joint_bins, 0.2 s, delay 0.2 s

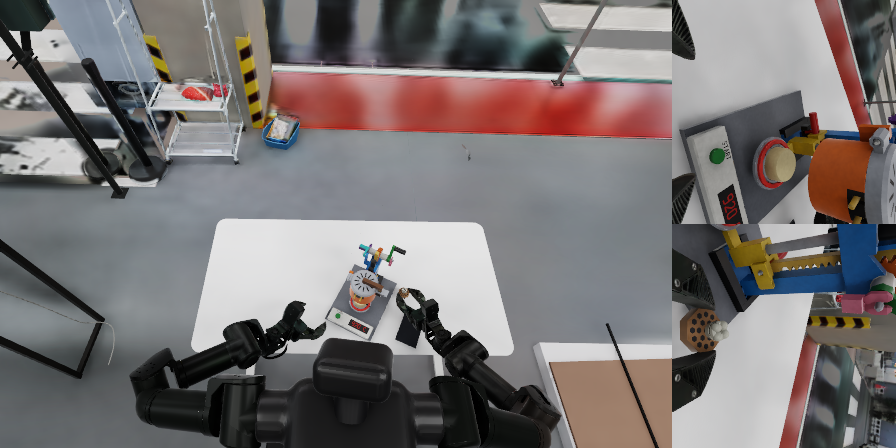R joints 2 -59 34 -107 -45 -2 -11, 483 -234 74, 85 35 -38, 40 -92 5, 40. L joints -21 65 -59 -127 54 18 17, 395 90 82, 61 -55 -57, -67 -74 0, 96. Camera -109 45 1399, 56 -1 -83, 2 -100 2

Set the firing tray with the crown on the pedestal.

122 128 130 122 131 132 136 0 128 128 128 128 128 128 128 255
